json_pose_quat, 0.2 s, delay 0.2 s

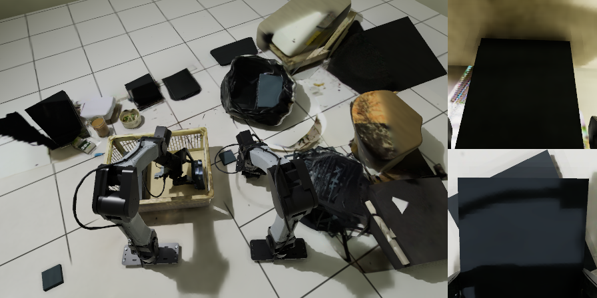R 324 -162 42, 29 -8 -95, -20 -98 2, 76. L 292 86 89, 0 -60 -80, 100 7 -5, 97. Camera -181 -49 972, 55 0 -84, -3 -100 -2
{"right": {"position": [0.324, -0.162, 0.042], "rotation": [0.028, 0.983, -0.099, 0.152], "gripper": 0.076}, "left": {"position": [0.292, 0.086, 0.089], "rotation": [0.212, 0.642, 0.699, -0.233], "gripper": 0.097}}

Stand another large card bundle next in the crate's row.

{"right": {"position": [0.299, -0.152, 0.165], "rotation": [0.023, 0.955, 0.047, 0.292], "gripper": 0.062}, "left": {"position": [0.318, 0.049, 0.205], "rotation": [0.269, 0.747, 0.574, -0.201], "gripper": 0.098}}
